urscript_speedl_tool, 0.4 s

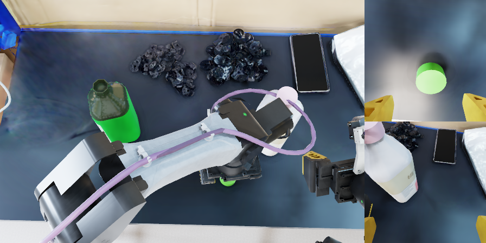R 240 616 184, -12 65 75, 99 -1 16, 90. L 61 763 190, 0 100 -1, 99 0 12, 60. Camera 815, -4 93 37, 100 4 0

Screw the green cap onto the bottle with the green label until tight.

speedl(in_tool([0.000, 0.000, 0.002, 0.00, 0.01, 0.00]), a=5) # right
rq_move(7) # right
speedl(in_tool([-0.001, 0.008, 0.029, 0.00, 0.00, 0.00]), a=5) # left
rq_move(93) # left
